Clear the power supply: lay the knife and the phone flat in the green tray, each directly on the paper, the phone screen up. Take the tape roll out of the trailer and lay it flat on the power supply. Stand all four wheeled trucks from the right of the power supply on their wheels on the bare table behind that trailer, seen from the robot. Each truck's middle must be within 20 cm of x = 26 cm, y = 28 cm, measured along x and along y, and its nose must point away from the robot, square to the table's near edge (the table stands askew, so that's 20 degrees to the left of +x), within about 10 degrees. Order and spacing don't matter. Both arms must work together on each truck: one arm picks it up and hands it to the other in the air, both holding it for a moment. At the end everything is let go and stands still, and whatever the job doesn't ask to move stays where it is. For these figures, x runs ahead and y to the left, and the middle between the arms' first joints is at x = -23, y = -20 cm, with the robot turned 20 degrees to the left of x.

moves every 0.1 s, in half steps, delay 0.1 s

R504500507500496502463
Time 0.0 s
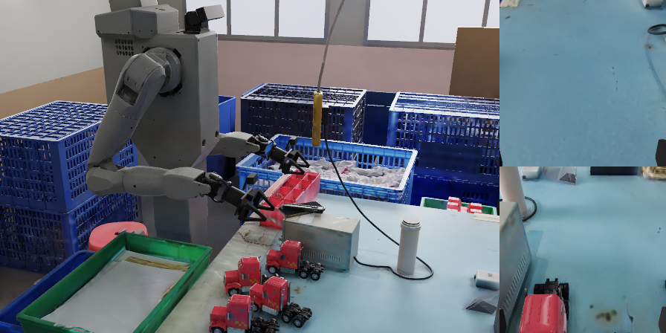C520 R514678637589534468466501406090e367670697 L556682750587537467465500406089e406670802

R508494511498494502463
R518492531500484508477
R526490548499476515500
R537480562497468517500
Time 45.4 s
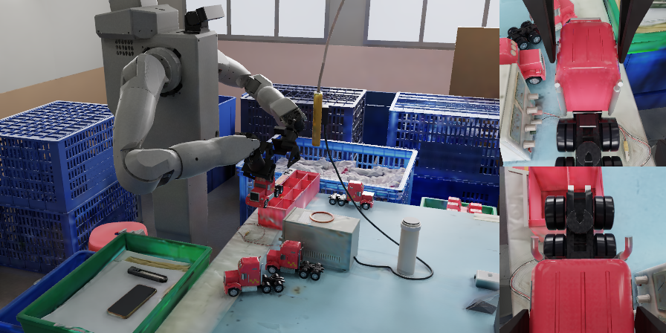C520 R512672697529579554588501452061e419628592 L523664716462557427411500546088e506624857

R498496502
R500496502
hold
hold
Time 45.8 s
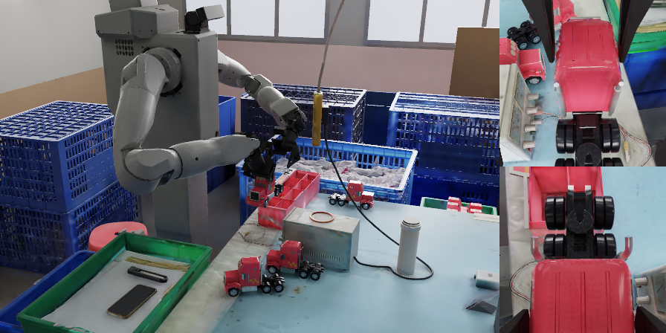C520 R512672698529579555588501452061e419628592 L523665716462557427411500546088e506625857

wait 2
L491512485
L482524473
L463544448
L450560434
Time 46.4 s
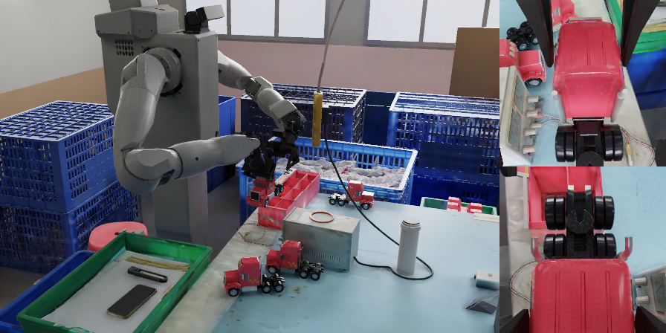C520 R512672698529579555588501452061e419628592 L521669711463557427411501546088e506629853

L452554434
L462540442
L481524463
L493514477
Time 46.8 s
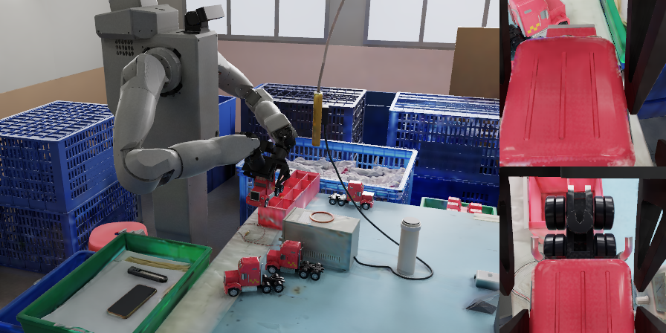C520 R512672698529579555588501452061e419628592 L512678700461556427412500547088e506638845

L498506492500500500460
L502504498502500500460
L502500500500500500460
L502500500500500500460
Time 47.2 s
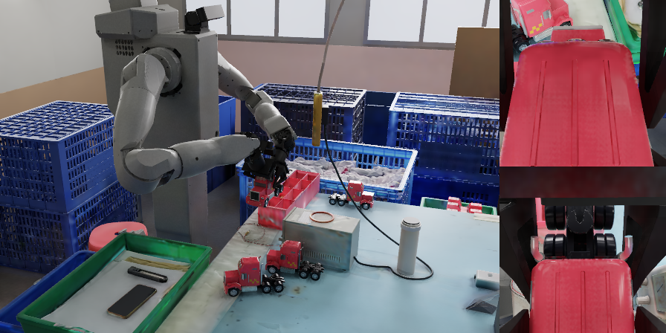C520 R512672698529579555588501452061e419628592 L512679699462557427411500547061e506639844

L502500500500500500460
L502500500500500500460
hold
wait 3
R500500500500500500530
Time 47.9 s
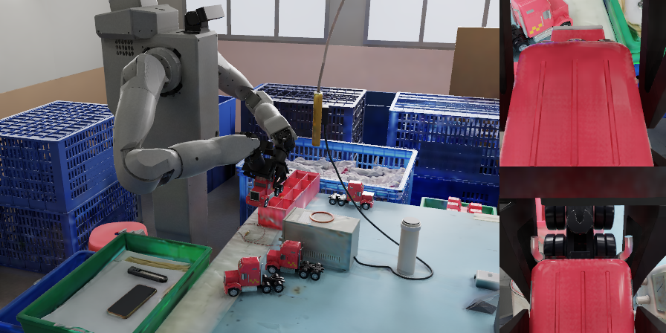C520 R512672698529579555588501452061e419628592 L512679699462557427412500547061e505640844

R498500500500500500530
R500500500500500500526
R498506498498500500507 L500494498
R498506498 L499490496
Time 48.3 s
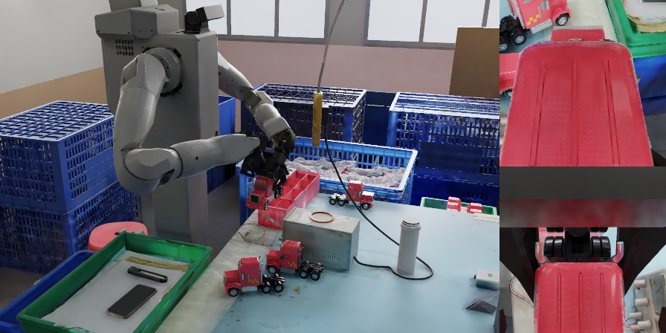C520 R512671698529578555588500453089e419628592 L512682700462558428411499546061e505640844

L499492496
L500494498
L500496498
hold
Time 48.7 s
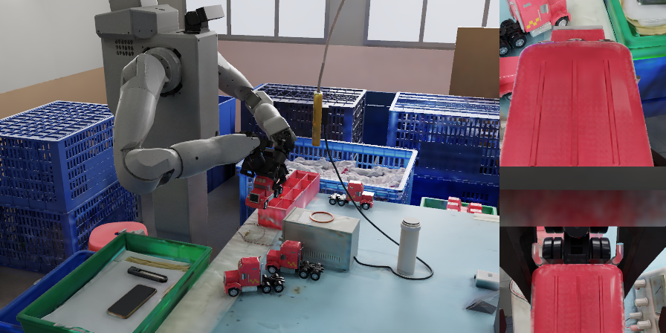C520 R512671698529578555588500453089e418627591 L512681700461558428411499547061e505640844

R496492493
R493480485
R484456469 L506500511
R477438454 L508500521
R474446438500506498500e450422461 L520500551
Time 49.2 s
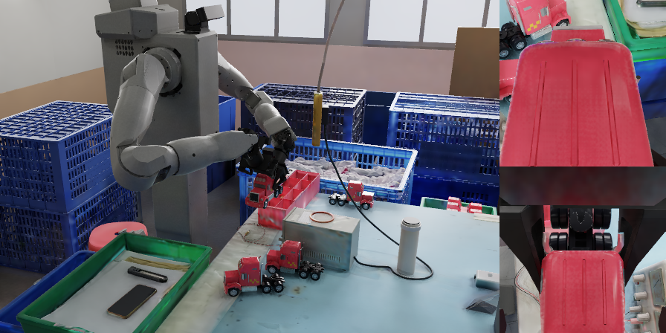C520 R509664694529578556588501453089e414621588 L512679700461556427412500547061e505638846

R470466430500510498500e434420464 L532504577502498500490
R468496423498516498500 L557504593504484499490
R468518423500522498500 L570504594504472499490
R463540426502524500500 L590500582504454499490
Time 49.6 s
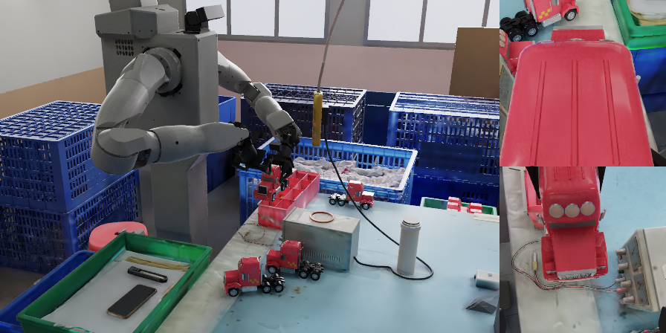C520 R505660680538577552583498444089e401608583 L523678715469556423408501538061e502629856

R457550425502526502500 L604500571504442501490
R457552415502528500500 L605506567504438501490e460468545
R456554409502530500500 L596514563502442502490e462482534
R451562394502534498500 L598524562501438504490
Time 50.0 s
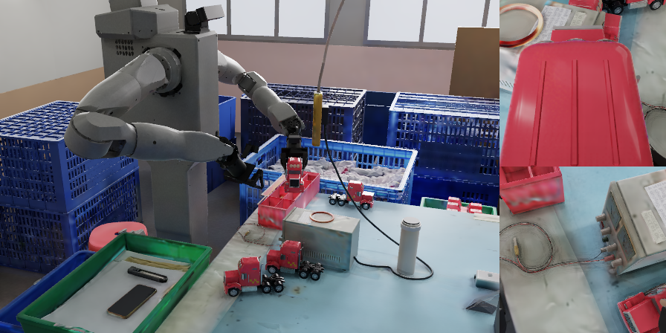C520 R499667667547574548573498431089e388597582 L544675725499556417400502502061e497622865

R449566384502538498500 L597534567503438506490
R441572375502542500500 L594540565505442503490
R442572373504542497500 L601536560504442501490
R442572371504542497500 L603540555502440502490
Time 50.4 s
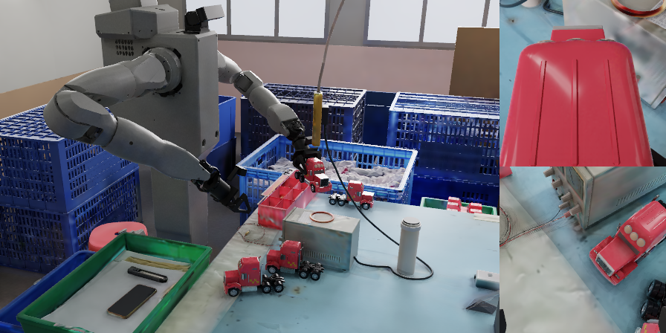C520 R489681642563570533548499412089e375583583 L568681739538558428412500453061e491624867

R442572371502542498500 L602548551500440502490e476568470
R457572384502538498500 L599560550498442502490e473586454
R472576398504534497500 L598570550498440502490
R497568433502524498500 L584582545501444504490
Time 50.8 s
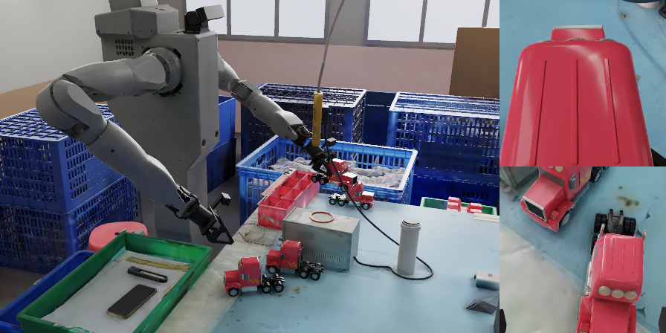C520 R480695617572568515521500402089e372579583 L591690751566557451441500420061e488636860

R519558470502514498500 L581580537498450502490
R525536501 L562590523498466498490
R520520506 L545600513500478498490
R509508502 L519598504502490500490
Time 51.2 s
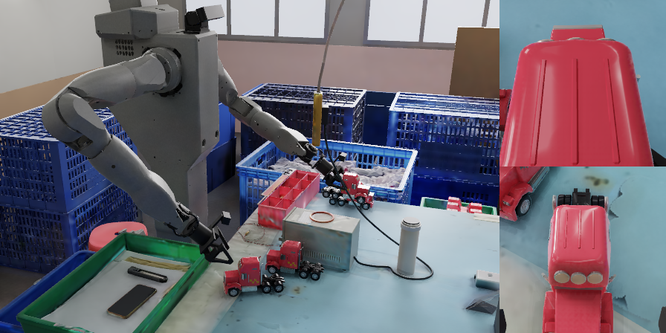C520 R483704615573567512516501401089e374586583 L603709758576558471465499406061e486649848

R504502497 L504586499e485540456
L499554496e486528470
L502528500
L500514500
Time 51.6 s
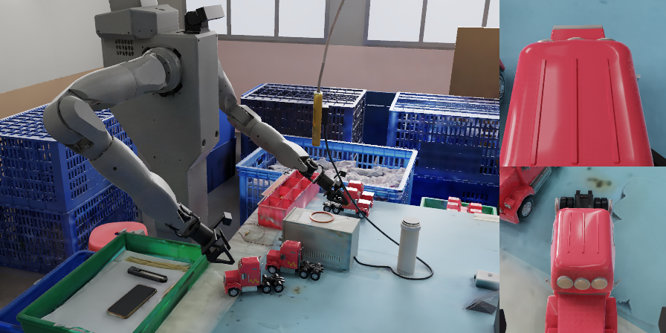C520 R483704615573567512515501401089e375587583 L603721757576559472466498406061e484655841

L503508506
L503504504
hold
hold
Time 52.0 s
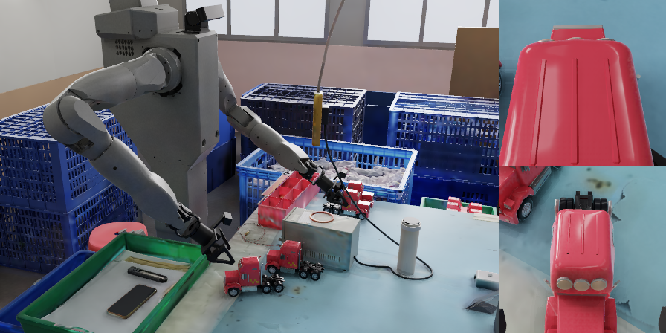C520 R483704614573567512515501401089e375587583 L603723757576558472467498406061e484656840

hold
hold
hold
hold
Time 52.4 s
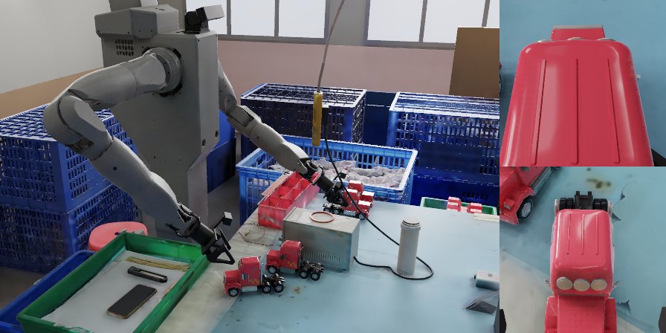C520 R483704614573567512515501401089e375587583 L603723757576558472466499406061e484656840

hold
R511510502 L500500500500500500529
R523522504500502500500 L500500500500500500529
R547540509500506500500 L500500500500500500525
R563552520502506500500 L498502500500500500507
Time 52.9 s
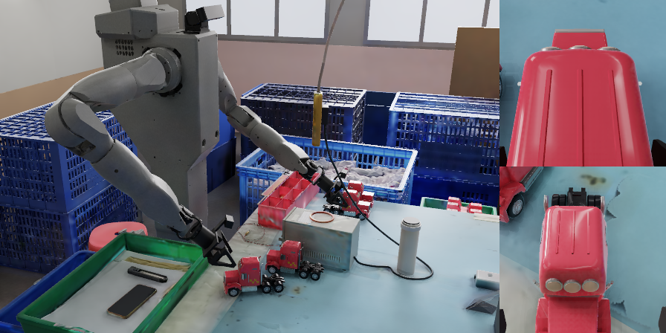C520 R485707613573568510514499401089e376591583 L604722757577558472466499406085e484656840

R563550520 L487494505
R554542518 L475486509
R535528511 L453466519
R523516504 L427462533
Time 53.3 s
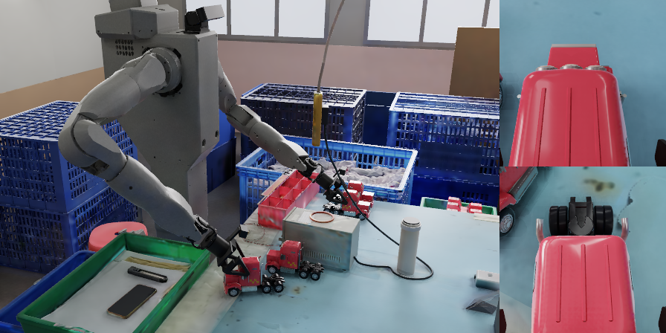C520 R497717617573568509511501401089e383604585 L601716758578556472466499406088e482654844

R511506502500500498460 L423464532
R506500501500500498460 L430470528
R502498502500500500460 L453480519
R500500500500502500460 L468490514
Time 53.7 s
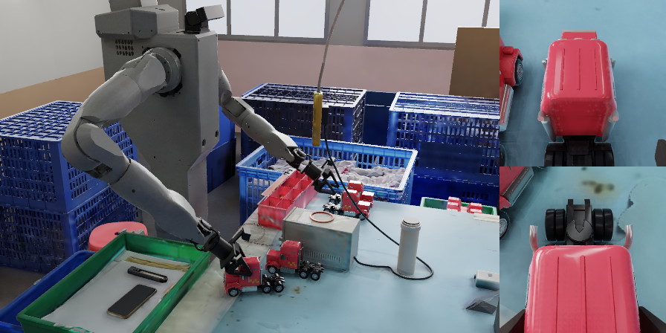C520 R498718616573568509511501401062e384606585 L589709762578556471465500406088e476648854

R502498500500502500460 L483500509e485498507
R502498500500500500460 L493502505e490504500
L494508499
L493508497
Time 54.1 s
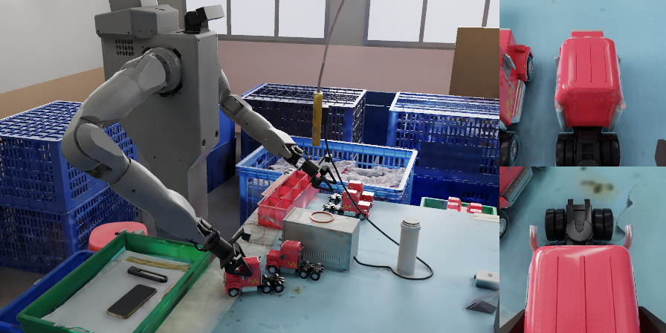C520 R498718616573568509511501401062e384606585 L589707765578556472467500406088e475647856

L493508497
L494506499
L496506499
L496504499
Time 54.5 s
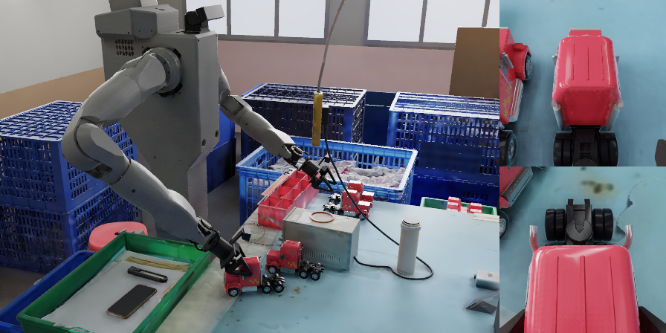C520 R498718616573568509511501401062e384606585 L588708764578556472467500406088e474647856

hold
hold
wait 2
R500486500
R500470500
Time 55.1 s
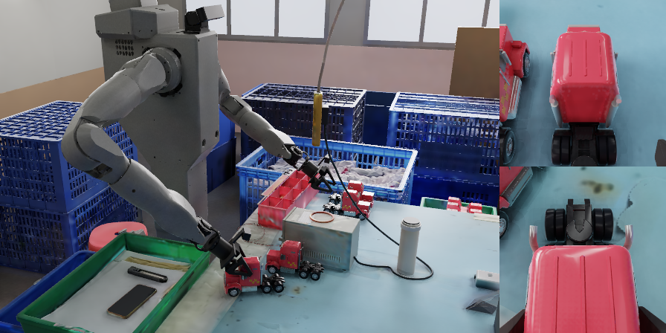C520 R498718616573568508511500401062e383604585 L588708764578557472467500406088e474647856

R502430502 L493494495500508500500
R504398497 L484486489500514500500
R507370495 L465470476500528500500
R505362493 L453456470502540500500
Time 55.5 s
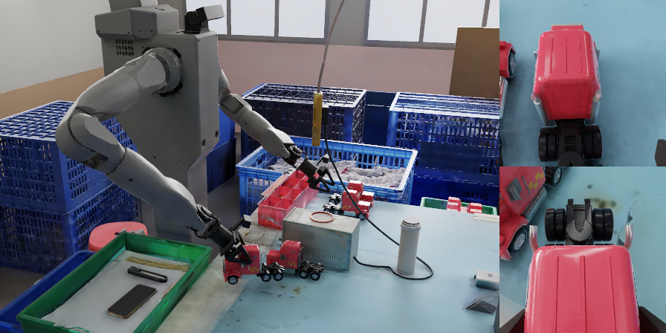C520 R498702617572569509512501401062e380595583 L584706760574557463457498410088e475643859

R506370529497488496490 L440444463504552499500
R510380561497478496490 L435438462504556497500
R518410602500466498490 L433432460502560498500
R524432634502456498490 L432432456502560498500
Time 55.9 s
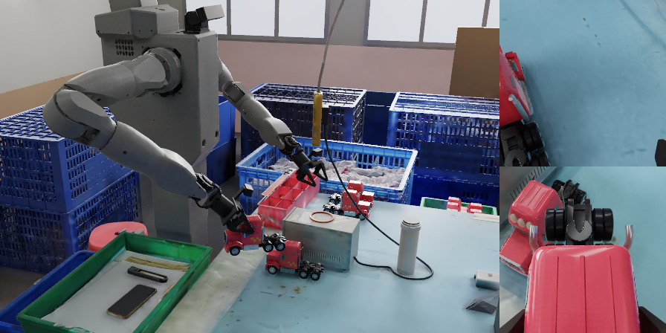C520 R500679627571569517524499403062e377585582 L568696750552557437424497435088e479631868

R529448645504454497490 L437430457501558496500e527446521
R529452649504454499490 L440428455501556496500e527460513
R531456645504456497490 L440434455502554498500
R529460639503458495490 L442434454500554498500
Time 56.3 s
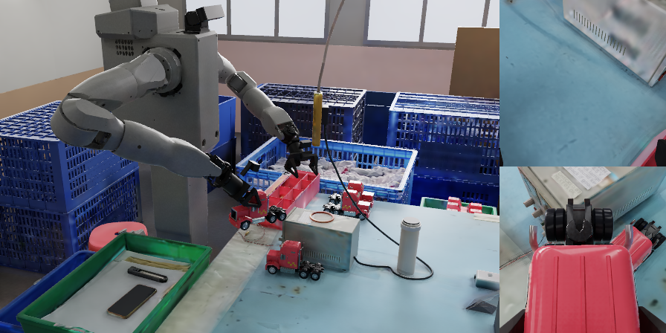C520 R504671654561569539554501416062e384593582 L552684740522557421404498472088e485621871

R527472627504462497490e557594511 L447434457499552496500
R525480617504464497490e558598517 L449436457499552494500
R518496615502464498490e563600522 L446436454499552496500
R508510623505464503490e572598527 L448436453499550496500
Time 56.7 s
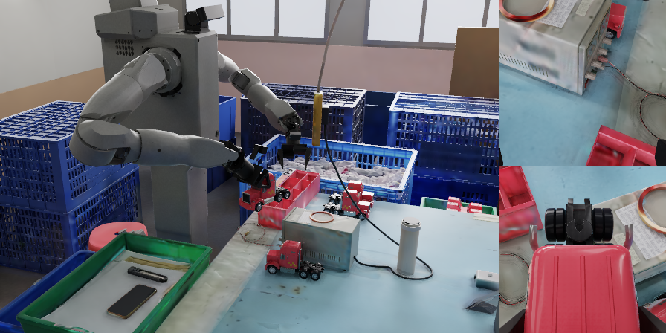C520 R510666671553568550570498429062e393606583 L541674734494558419400498506088e490620869

R515510615506468501490e575588528 L446440443495548497500
R520510600504470499490 L443448438495546497500
R523510573501478496490 L451470438498534498500
R517512558502482498490 L459484439498524498500e522556445
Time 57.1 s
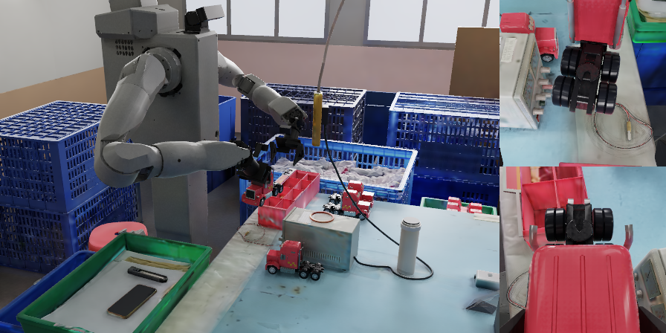C520 R511671694538568563585501448062e407623589 L526665723465558426409498542088e497627861

R510512539502488500490 L477496458498512498500e509544462
R507506525502494500490 L486500470496506499500
R505500513 L498502488
R502498508 L504502497
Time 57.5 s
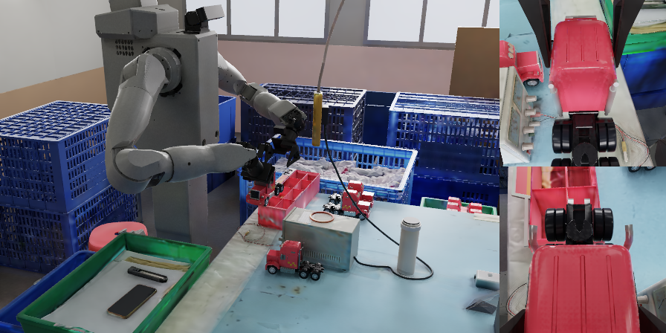C520 R512673698535568564588501452062e412627591 L523664716461557427412500547088e500633855

R501496504
R499496504
R500498502
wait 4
L491512487
L482522473
L463540448
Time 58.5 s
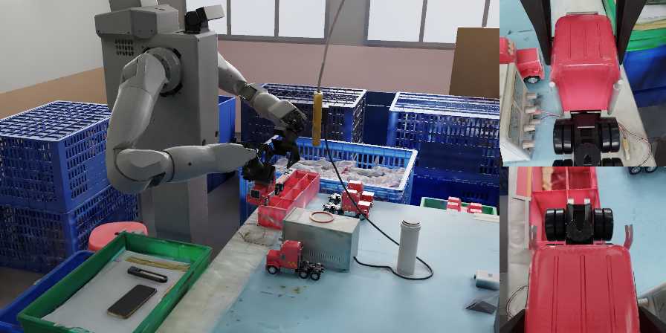C520 R512673698535568565588501452062e412627591 L522667714462557428412501547088e499636852

L454550430
L456546433
L466534443
L482520463
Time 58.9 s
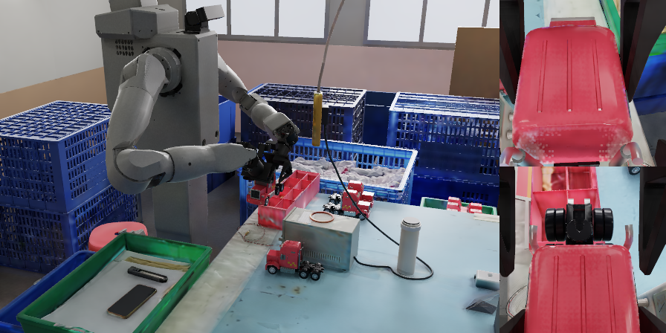C520 R512673698535568565588501452062e412627591 L514676703460557428412500548088e498644845

L494512479
L496504491500498500460
L499502496500498500460
L500500500500500500460
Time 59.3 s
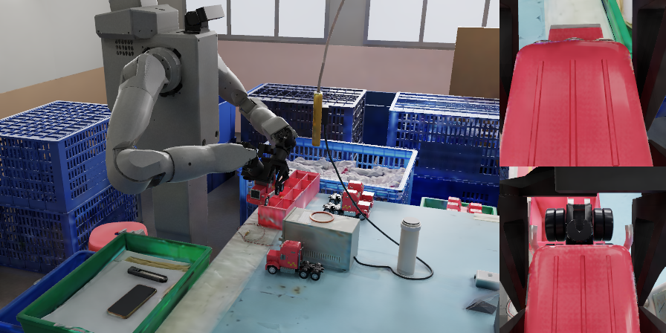C520 R512673698535568565588501452062e412627591 L513678700461557427412500547068e498647842

L500500500500500500460
L500500500500500500460
L500500500500500500460
hold
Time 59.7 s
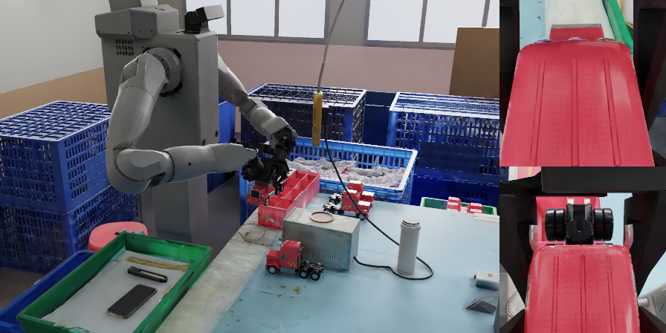C520 R512673698535568565588501452062e412627591 L513678700461557427412500547061e498647842

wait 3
R500500500500500500530
R500500500500500500530
R500500500500500500526
R498504498500500500507 L498496498
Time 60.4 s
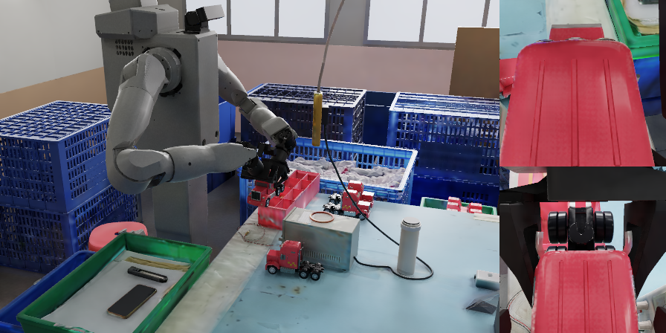C520 R512672699535567565588500452086e413627591 L513679700462558428412501547061e498647842

R500504498 L497494496
L498494498
L498496498
hold
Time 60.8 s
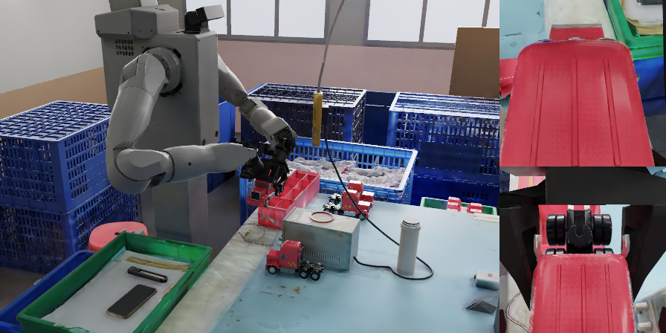C520 R512672699535567565588500453089e412627591 L513679700461558428412500547061e498647842

hold
R496492493
R491484485
R481468467 L506498509
R474454450 L508498519
R476460431498512500500 L519500545
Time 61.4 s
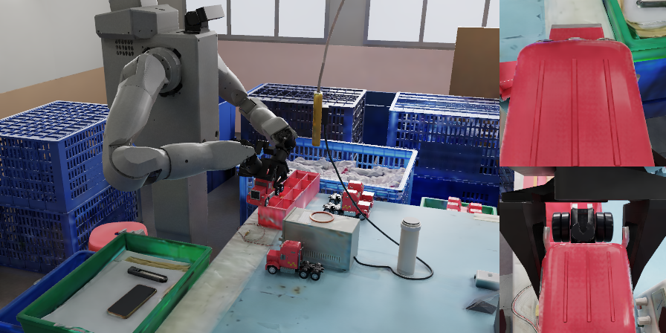C520 R510668696535567566588501453089e409623589 L513678700461557427412501547061e498646843

R481472422498522500500 L528504568502498500490
R487508433498534500500 L552502579504482501490
R491536445498540502500 L570496576504468501490
R492550461501540504500 L579490548504454499490
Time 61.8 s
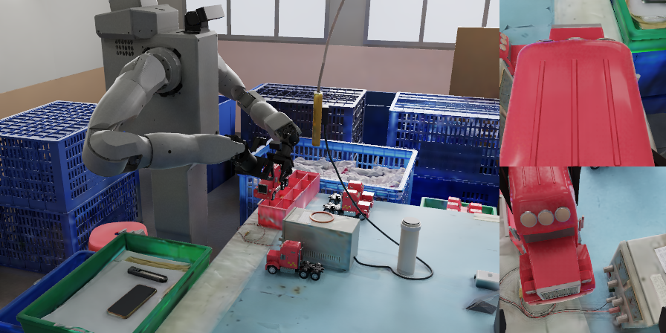C520 R509664681548567557577498437089e398612584 L521676711467556424408500540061e495640851

R497546466503540504500 L576492522504446501490
R499546464502542502500 L571496507502444502490e458522506
R501546461500542502500 L564502504500448502490e454536495
R500550459500544502500e475530517 L567514507498448502490
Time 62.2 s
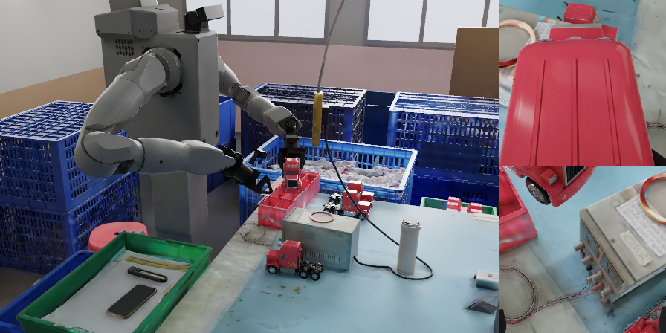C520 R510673673563567540555499416089e392614586 L540673717500558418400502501061e489638857

R502550461502544502500e480538520 L565518508499448504490
R506560456502552502500 L574522512500446502490
R499568462503550504500 L574530514500448502490
R503564463505550503500 L576536516498448502490
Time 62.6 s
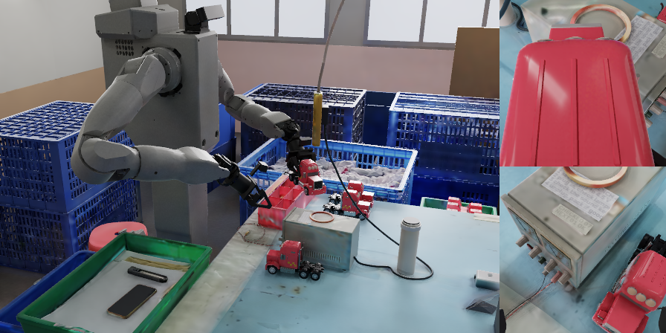C520 R512681662573567516523498403089e389620589 L556677720531558425407501463061e480648852

R508562456504554501500 L581542517498446502490
R519568451502554500500 L579550519498448502490
R526576456502550502500 L577552518498450502490
R531568470504534501500e506582560 L578558523498450500490
